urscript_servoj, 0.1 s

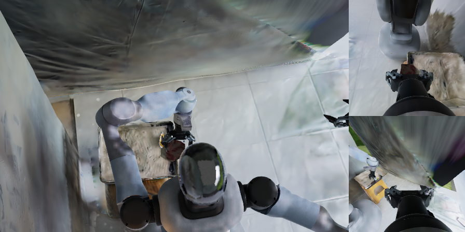R joints -144 33 137 89 49 -33 -80, 297 -579 897, 71 39 -59, 48 -88 -1, 103. L joints 139 84 -84 -82 -24 -29 73, 350 12 544, -36 16 -92, 6 99 15, 99. Camera -334 136 2379, 42 -7 -90, -16 -99 0
servoj([-2.5192, 0.5716, 2.3952, 1.5517, 0.8562, -0.5688, -1.4035]) # right
rq_move(0) # right
servoj([2.4321, 1.4586, -1.4743, -1.4317, -0.4182, -0.5011, 1.2753]) # left
rq_move(10) # left

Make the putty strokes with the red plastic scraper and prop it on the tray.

servoj([2.3537, 1.4342, -1.5095, -1.4519, -0.4930, -0.5195, 1.3417]) # left
rq_move(7) # left
